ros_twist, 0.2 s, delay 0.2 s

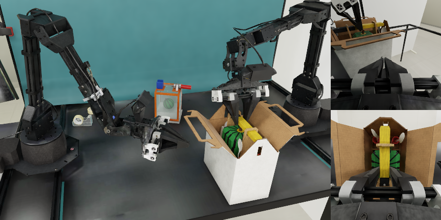R -199 -96 205, -42 1 -91, -2 100 2, 21. L -212 71 166, -45 -88 -12, -89 46 0, 0. Camera -811 277 627, 84 -21 -49, -24 -97 0

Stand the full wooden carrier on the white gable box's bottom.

right_twist: {linear: {x: -0.002, y: -0.002, z: -0.044}, angular: {x: 0.00, y: 0.01, z: 0.02}}
right_gripper: {position: 0.000}
left_twist: {linear: {x: 0.000, y: 0.000, z: 0.000}, angular: {x: 0.00, y: 0.00, z: 0.00}}
left_gripper: {position: 0.000}
